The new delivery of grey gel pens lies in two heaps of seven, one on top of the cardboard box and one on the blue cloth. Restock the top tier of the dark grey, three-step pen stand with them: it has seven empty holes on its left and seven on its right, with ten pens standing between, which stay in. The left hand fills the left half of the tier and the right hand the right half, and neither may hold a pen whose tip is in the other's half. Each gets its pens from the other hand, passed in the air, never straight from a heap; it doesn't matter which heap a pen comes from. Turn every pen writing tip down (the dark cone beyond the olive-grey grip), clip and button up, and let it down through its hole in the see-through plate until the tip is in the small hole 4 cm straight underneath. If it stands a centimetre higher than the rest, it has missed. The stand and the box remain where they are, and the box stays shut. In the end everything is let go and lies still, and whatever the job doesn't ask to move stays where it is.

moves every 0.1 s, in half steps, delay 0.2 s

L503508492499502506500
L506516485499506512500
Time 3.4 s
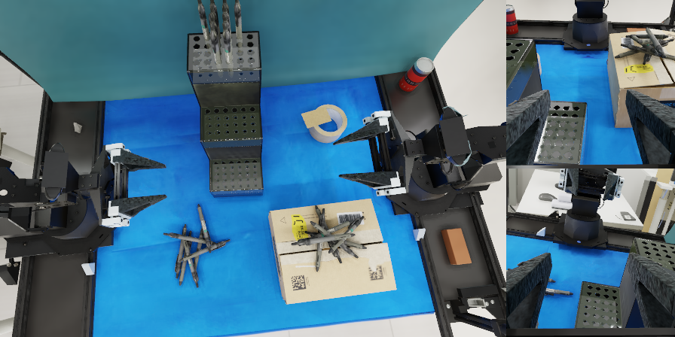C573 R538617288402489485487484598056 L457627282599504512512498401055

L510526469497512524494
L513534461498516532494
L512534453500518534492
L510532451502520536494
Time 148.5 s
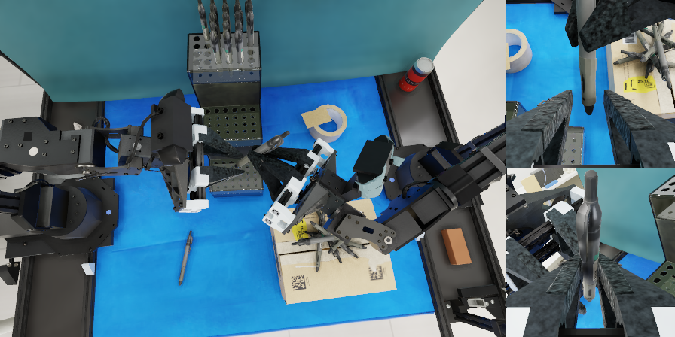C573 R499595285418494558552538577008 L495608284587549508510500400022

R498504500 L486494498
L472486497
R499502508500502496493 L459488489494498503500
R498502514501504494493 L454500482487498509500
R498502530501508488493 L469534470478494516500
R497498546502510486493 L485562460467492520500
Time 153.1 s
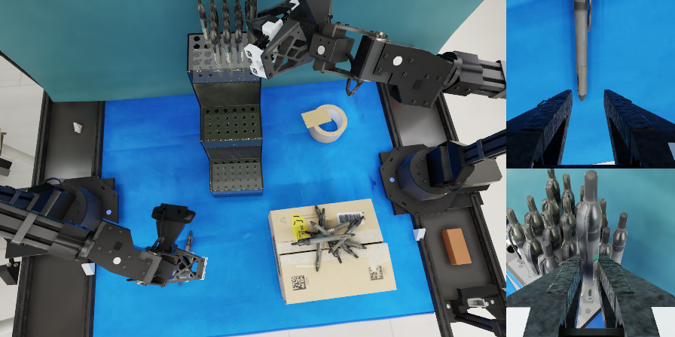C573 R498590340431535563567500574008 L455677242502600498599498488022

L496502502
hold
hold
hold
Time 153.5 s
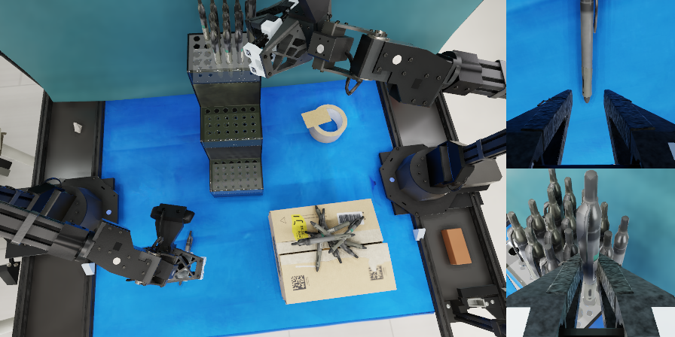C573 R497590340430534563567501574008 L454677242501600499599499488022

hold
R498502500502500502493 L500504498
R496502504 L499510494
R496504504 L499512492
R498516502 L499514494
R500520502 L499516492
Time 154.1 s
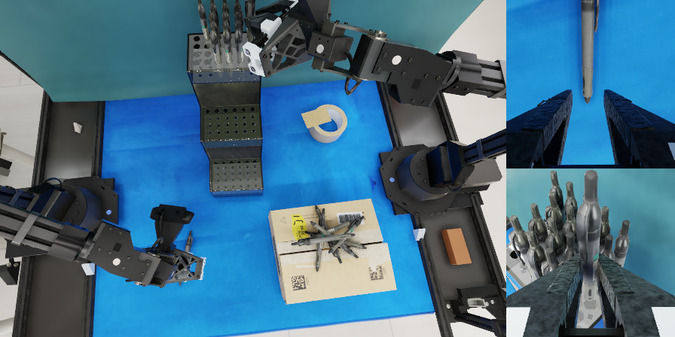C573 R497589340430533563567500574008 L454678242501600499599499488022

R500522500 L499514494
R502524500 L501514492
R502528500 L499518492
R502526500 L499514492
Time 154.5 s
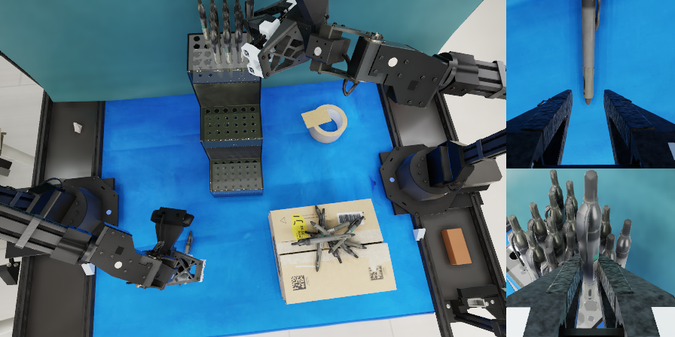C573 R497590340429532563567501574008 L454680241501600499599499488022

R502518500 L499516494
R504514502 L499516492498502500500
R504514500 L501514492
R504512500 L499510494
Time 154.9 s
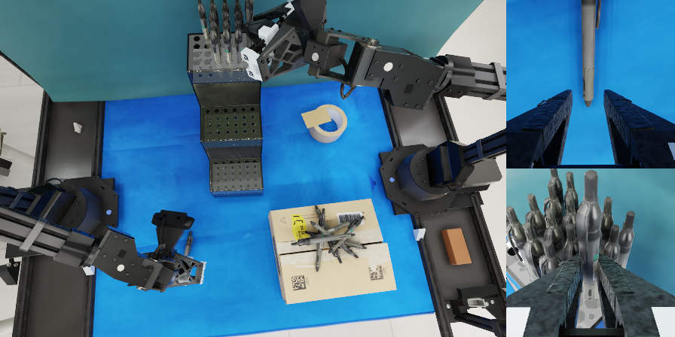C573 R496592340429532563567501574008 L453683239501600499599499488022

R504512500 L500506498
R504508500
R502504498
hold
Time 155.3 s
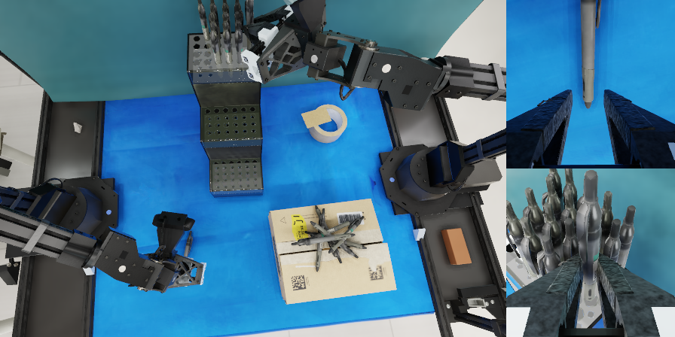C573 R496594340430533563567500574008 L453684239501600498599499487022

R502496500
hold
hold
hold
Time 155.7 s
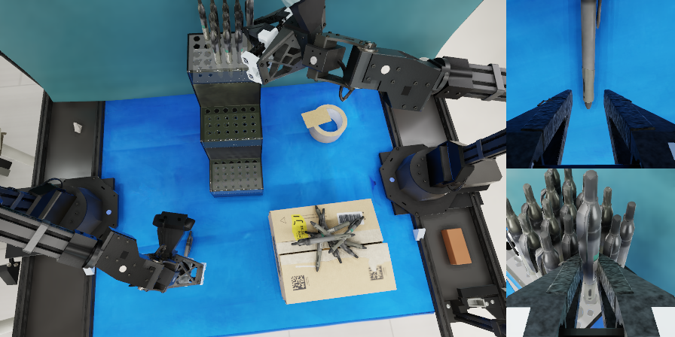C573 R496594340430533563567500574008 L453684239501600498599499487022

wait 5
R500500500502500500493 L498504496
L499510494
R500500498 L499510494
R500504498 L497512494
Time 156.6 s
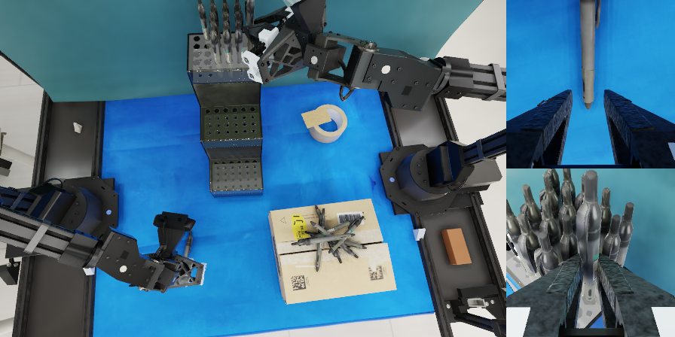C573 R497594340430533563567500574008 L453685238501600498599499487022

R500510498 L497514492
R498510498 L497514492
R498510498 L497512492
R498516498 L497514492
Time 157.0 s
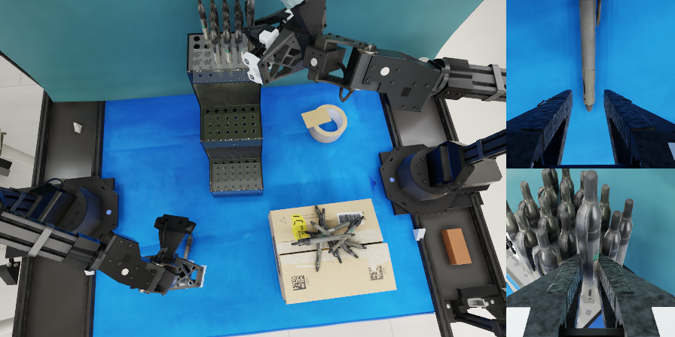C573 R497595340430533564567500574008 L453687237501600498599499486022

R498514498 L497514494
R500514498 L498512496
R498516498 L498510498
R500514500 L498508500
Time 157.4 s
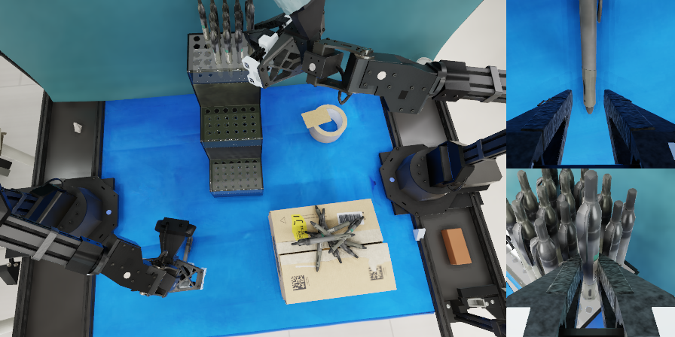C573 R497597340430533564567500574008 L453689236501600498599499486022

R498516498 L498510500
R500516500 L498512500
R500514500 L498510500
R500510498 L498512500
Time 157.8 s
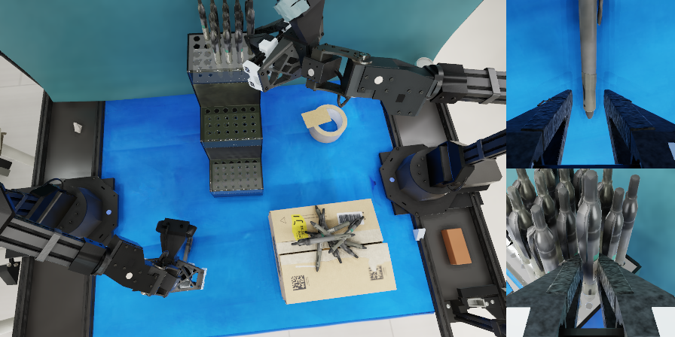C573 R497600340430533563567500574008 L453691236501600498599499486022

R498516498 L500514498
R500512500 L502512496
R498516498 L500508498
R500516500502500500493
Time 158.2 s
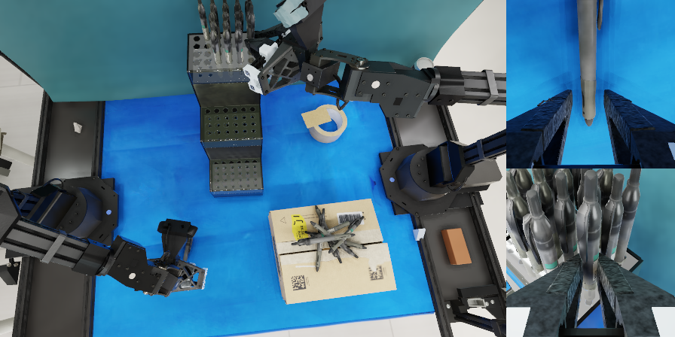C573 R497602340430533563567500574008 L453693236501600498599499486022

R498516500
R500512500
R500504498
R498500498
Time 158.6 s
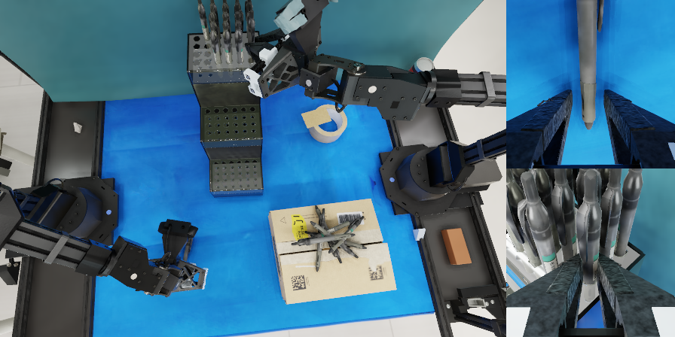C573 R497604340430532564567500574008 L453694236501600498599499486022

hold
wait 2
R500502498500500498514 L500502500
R500502498500500498511 L500506502500498502500
R498500500502500500507 L502506500
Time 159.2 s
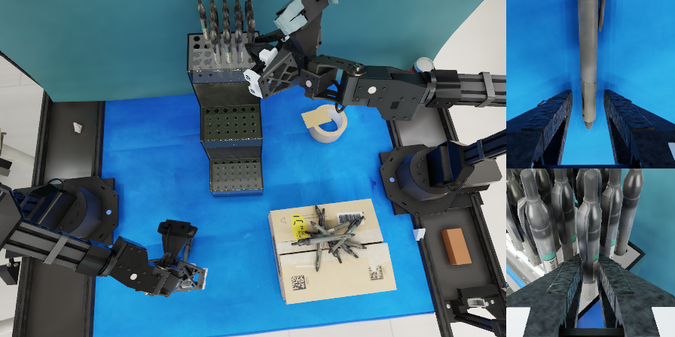C573 R497604340430532564567500574008 L453694235500600498599499487022

L500508502
L500508502500500502477
L500506500500500502477
R498504500 L500502502500500500489
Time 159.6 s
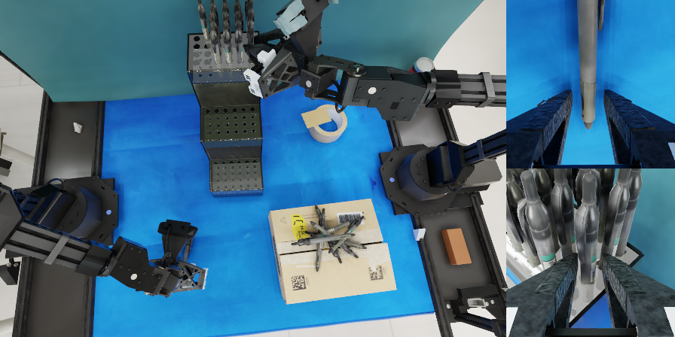C573 R497604340430532564567499574017 L453694235500600498599499487017

L500502502500500500492
R500504500 L502500502500500500492
R498504500 L500502502500500500492
R507502491 L500490502
R518496482 L502478502
R531492459 L504454502500502500492
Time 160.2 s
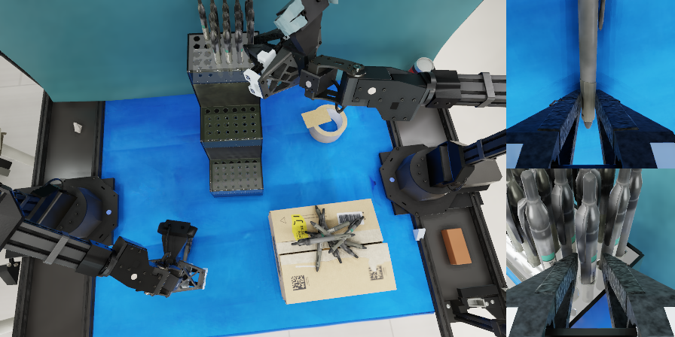C573 R497604340430532564567499574017 L453694235500600498599500487009

R539482440 L512430501498504496492
R533488427 L529424507493514487492
R519490420 L547426514492522479492
R510498435500500504500 L560430523491526473492
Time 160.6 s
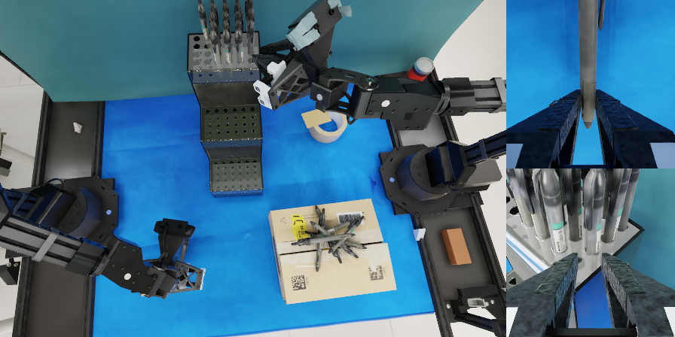C573 R502604334431532564568499574017 L452687236499600498599500485009

R504500446 L565430528494530469492
R505500458501502506500 L566428534496532467492
R503502458501502506500 L565426534498532466492
R501502458503500506500 L562424537500530464492
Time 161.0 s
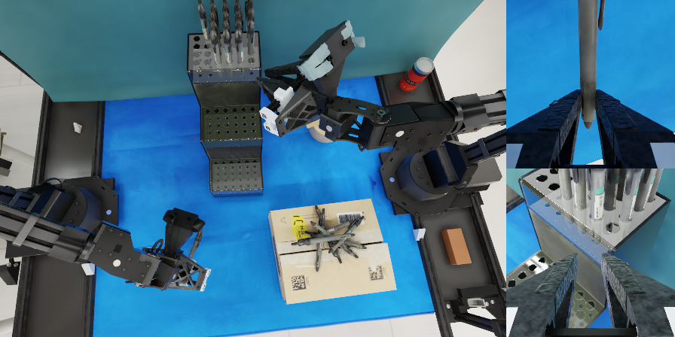C573 R503604322430531564568502574017 L460677239512599493594487467009

R501504458503500506500 L560420539502530464492
R499506472 L543442527501518474492
R500506470502500502500 L541442531505518474492
R502506468502502504500 L542432533508524469492
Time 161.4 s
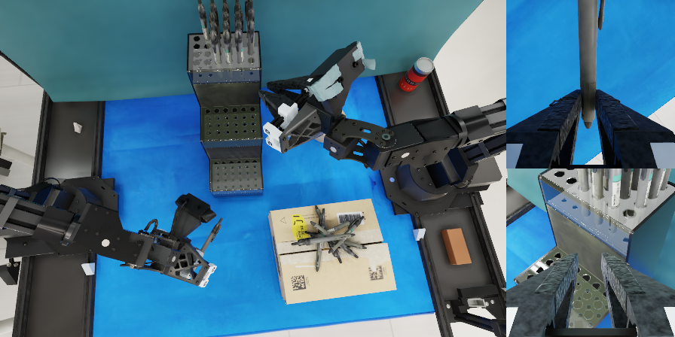C573 R504603316429528564568506573017 L468667245527596490582472450009

R499506472 L537440528505518474492
R502502470504500504500 L536438534507518473492
R502502468503500506500 L540432541512522469492
R501504472 L534440532509516475492
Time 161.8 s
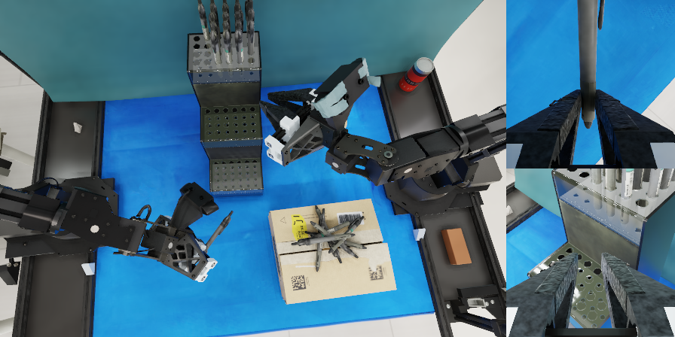C573 R504604311428526564568508573017 L472660249536593489572465441009

R502504468504498504505 L532436536511514473492
R504502466503500508505 L532426540516520470492
R501502472 L528436534513516473492
R503502470504498504500 L528432539515514474492
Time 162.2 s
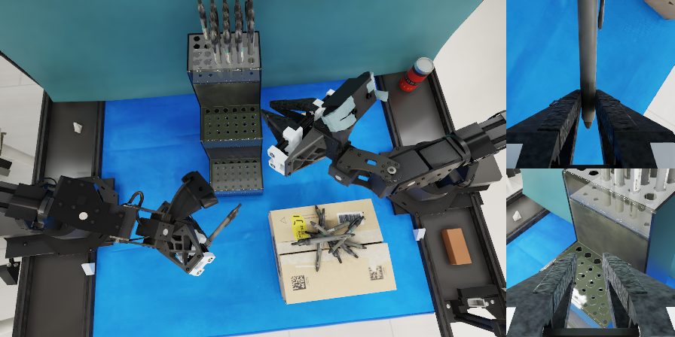C573 R505603306427522565568511573020 L476652254547587490558460429009

R506498468503500506500 L525424543520518470492
R503500474503500506500 L524434535515514476492
R503502470503498506500 L521430541517512474492
R506498466503498508500 L521424545522516470492
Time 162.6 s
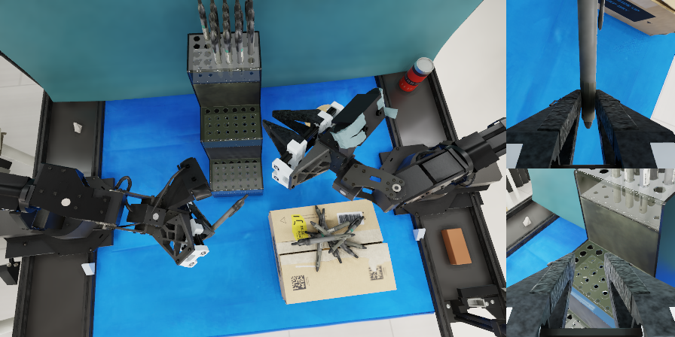C573 R506603301426518564567515573021 L479643260557581492544461419009

R505502472503498506500 L518434536517512476492
R506498468503498506500 L515430540521510474492
R506496468503498508500 L513422546525514473492
R505498472501498506500 L512434536521510476492
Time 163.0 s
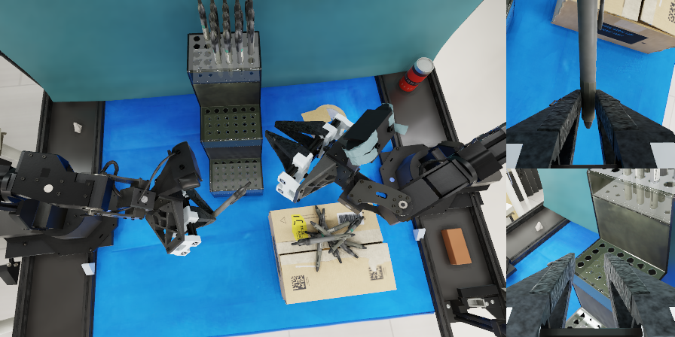C573 R507602297424514564565518573021 L480635266566575495533465412009

R505498470503498508500 L509430541523508477492
R508498467503498510500 L507420543529512473492
R507500473503498506500 L508434537523510478492
R507498473503498506500 L505428541523508477492
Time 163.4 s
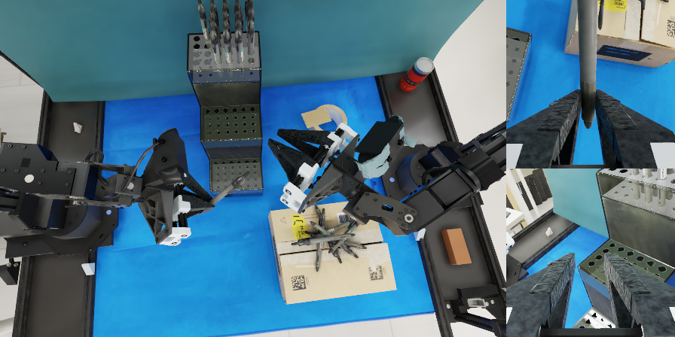C573 R508601293423511563564522574021 L481628271572569498524473407009

R508498469503498508500 L501422544531510475492
R507500475503498506500 L502432534523506478492
R507500471503496506505 L508436535522504480492
R510496469501498510505 L514434536526504481492
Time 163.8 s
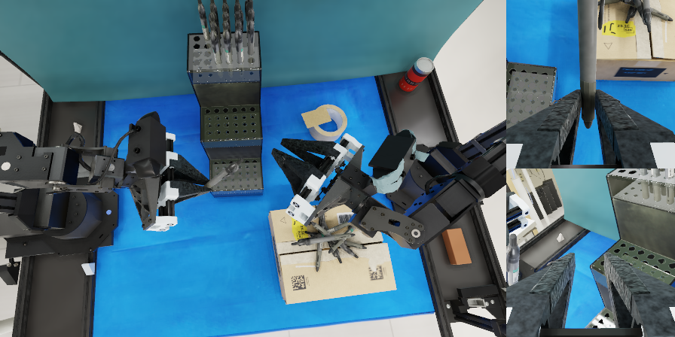C573 R509600288422506562561527574021 L480617277580560503513488402009

R512494463501496512500 L540436535520502484492
R515494461503496512500 L563448528512500487492
R510494463503494512500 L580464523507500493492
R508494467503496512500 L582466520505500495492
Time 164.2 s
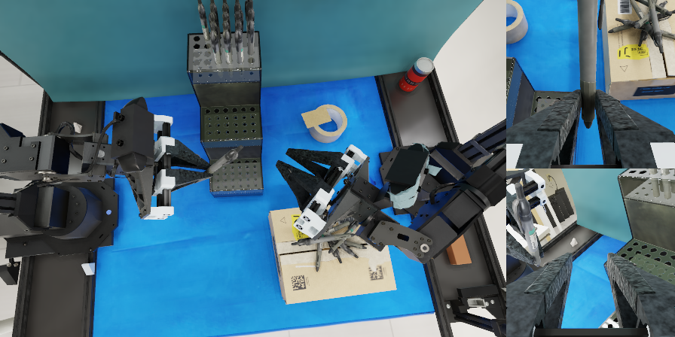C573 R511599283420502560558532575026 L483610282584553507510498401009

R482496486503498508500 L564472518503500494492
R458500499 L541476513503500494492
R461496506 L523480513503498494492
R464492518 L513478512503498494492
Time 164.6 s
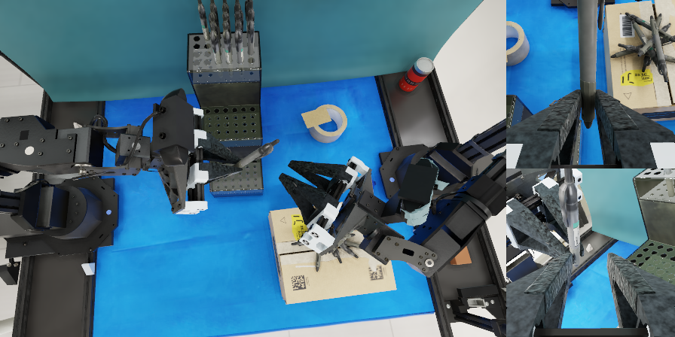C573 R512598278419497558554535577026 L494607283585553508509499400009

R467490522 L509478511501498494492
R467490524 L507476509501498492492
R471490521 L507482509
R476490515 L507480509
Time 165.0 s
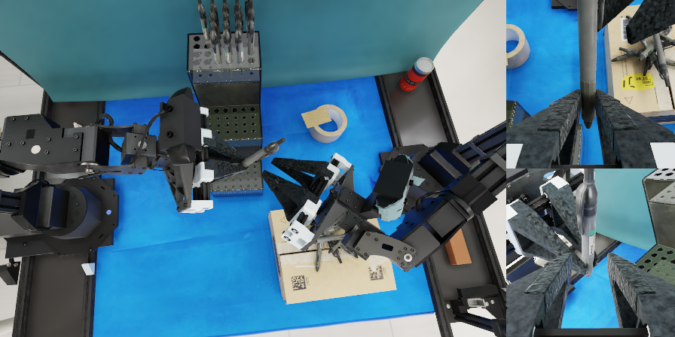C573 R505599280418496558553534577026 L496607283585553508509500400009

R484490512 L505486509
R487490511 L503492506
R484490512 L502494504
R484490514
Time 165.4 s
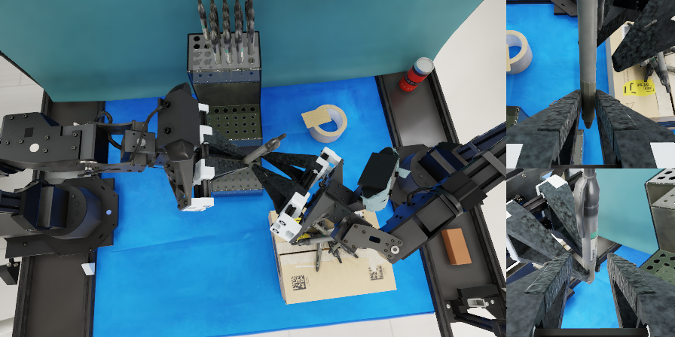C573 R502598282418496558553534577026 L497605284586551508510500400009

R482490516
R486490513
R491488509
R495490505
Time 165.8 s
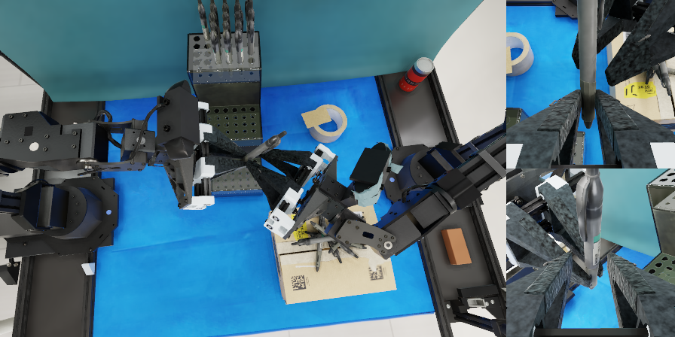C573 R499598284418496558553535577026 L497605285586550509510500401009

R497490506
R497490506
R497490506
R498492504
hold
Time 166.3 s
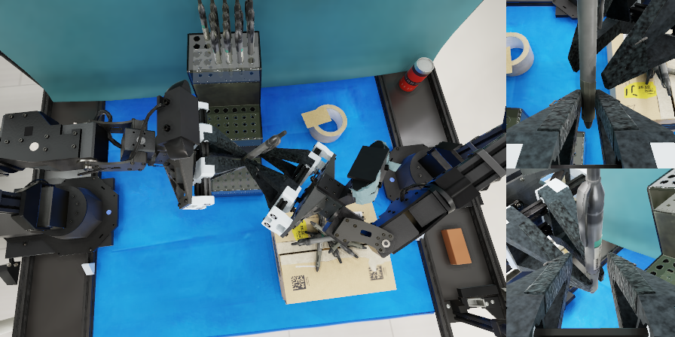C573 R499598284419496558553535577026 L497605285586550509510500401009

hold
hold
hold
hold
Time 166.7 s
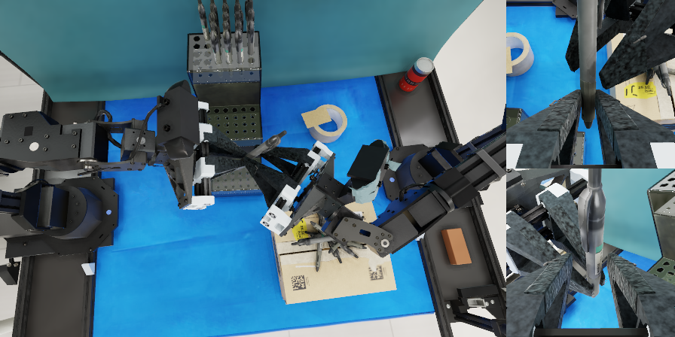C573 R498597284419495558553535577026 L497605285586550509510500401009

R502498504
R504496504500498498500
R503494506498498496500
R505490507
R507488507
R505490505
R508490503
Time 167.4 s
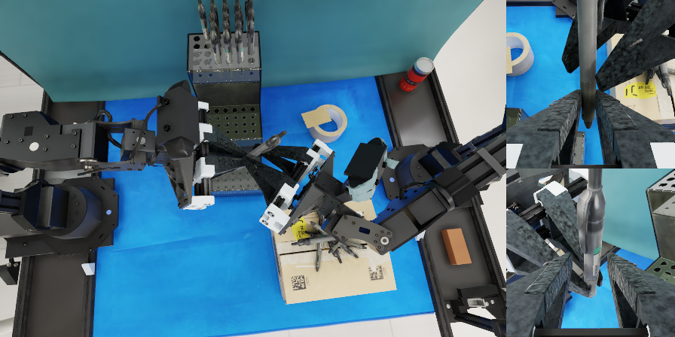C573 R498597285419497558554533577026 L497605285586550509510500401009

R506492503
R506490503
R504492502
hold
